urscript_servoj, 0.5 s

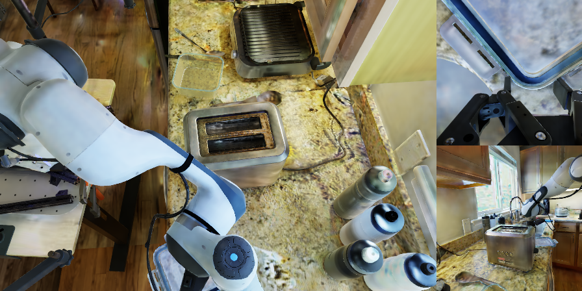R joints -32 43 -2 -85 1 131 -22, 601 -398 13, 1 -2 -100, 20 98 -2, 57. Camera 578 -461 883, -2 46 -89, 100 3 -1
servoj([-0.5563, 0.7584, -0.0308, -1.4910, 0.0183, 2.2809, -0.3916])
rq_move(91)

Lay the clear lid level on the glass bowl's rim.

servoj([-0.5654, 0.7352, -0.0419, -1.5243, 0.0390, 2.2630, -0.3391])
rq_move(93)
